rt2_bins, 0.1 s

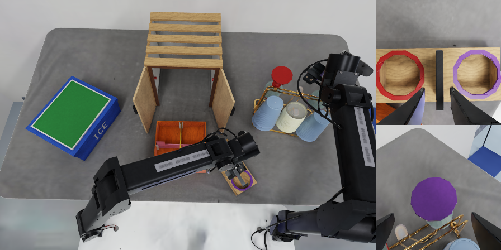R 406 -432 251, 55 -51 -66, -70 -72 -3, 83. L 202 -142 95, 17 -29 -94, -86 -51 0, 27. Camera 1 1 855, 40 0 -92, 2 -100 1

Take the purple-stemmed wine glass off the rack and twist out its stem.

0 128 128 128 128 128 128 21 128 128 130 128 128 128 177
